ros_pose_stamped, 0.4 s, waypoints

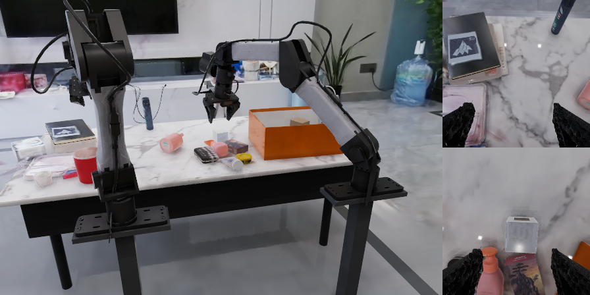R 438 -16 92, 23 8 -97, 22 -98 -3, 69. L 366 376 201, 71 0 -71, 0 -100 1, 79. Camera -694 234 456, 90 -20 -38, -22 -97 -1
right_pose: {position: {x: 0.4384, y: -0.0164, z: 0.0923}, orientation: {x: -0.987, y: -0.109, z: -0.117, w: 0.026}}
right_gripper: {position: 0.0688}
left_pose: {position: {x: 0.3661, y: 0.3764, z: 0.2005}, orientation: {x: 0.924, y: 0.003, z: 0.383, w: 0.002}}
left_gripper: {position: 0.0791}

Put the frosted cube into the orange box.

right_pose: {position: {x: 0.4417, y: -0.0207, z: 0.0572}, orientation: {x: -0.991, y: -0.097, z: -0.092, w: 0.015}}
right_gripper: {position: 0.0678}
left_pose: {position: {x: 0.3636, y: 0.3769, z: 0.2001}, orientation: {x: 0.926, y: 0.003, z: 0.377, w: 0.004}}
left_gripper: {position: 0.0794}
